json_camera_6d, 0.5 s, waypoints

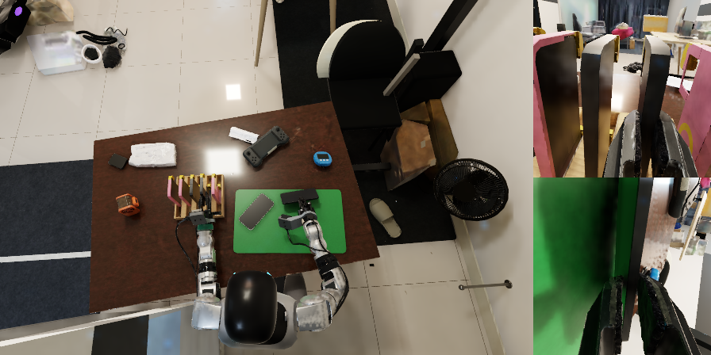R 139 93 1139, -15 -60 79, -11 -78 -61, 10. L -235 68 1096, -7 -97 24, 100 -7 1, 10. Camera 1151, -1 -35 -94
{"right": {"position": [0.139, 0.093, 1.139], "rotation": [-0.982, 0.180, -0.056, -0.108, -0.783, -0.613], "gripper": 0.010}, "left": {"position": [-0.235, 0.068, 1.096], "rotation": [-0.009, -0.237, -0.972, 0.997, -0.070, 0.008], "gripper": 0.010}}

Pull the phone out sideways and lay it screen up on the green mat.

{"right": {"position": [0.139, 0.104, 1.140], "rotation": [-0.980, 0.191, -0.059, -0.118, -0.791, -0.601], "gripper": 0.044}, "left": {"position": [-0.235, 0.069, 1.099], "rotation": [-0.014, -0.236, -0.972, 0.997, -0.076, 0.005], "gripper": 0.025}}
